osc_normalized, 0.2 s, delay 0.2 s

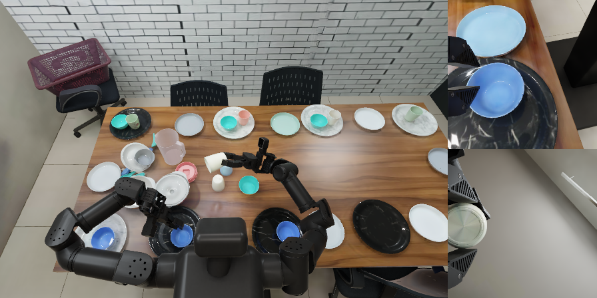R 464 -4 342, -14 92 37, 78 33 -53, 66. L 225 200 127, -13 -42 -90, 18 88 -44, 28. Camera -89 -24 1273, 55 0 -84, -1 -100 -1

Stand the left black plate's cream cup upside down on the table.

[0.000, 0.000, 0.000, 0.000, 0.000, 0.000, 0.17, 0.003, 0.036, -0.012, 0.042, -0.010, -0.026, 0.48]
